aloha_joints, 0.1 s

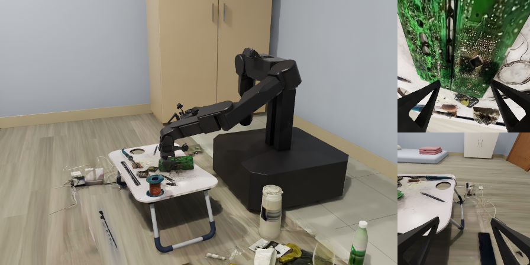R joints 7 15 -10 -103 -15 7 30, 428 -320 86, 93 0 -37, 1 -100 4, 99. L joints 65 -10 -89 43 -82 -22 63, 570 75 24, -3 -21 -98, 10 97 -22, 99. Camera 981 1692 798, -32 -88 -34, -94 34 0
[1.141, -0.173, -1.546, 0.753, -1.436, -0.386, 1.100, 0.99, 0.124, 0.268, -0.173, -1.801, -0.268, 0.116, 0.521, 0.99]

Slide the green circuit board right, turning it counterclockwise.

[1.141, -0.173, -1.551, 0.749, -1.443, -0.376, 1.098, 1.00, 0.124, 0.268, -0.173, -1.801, -0.268, 0.116, 0.521, 0.99]
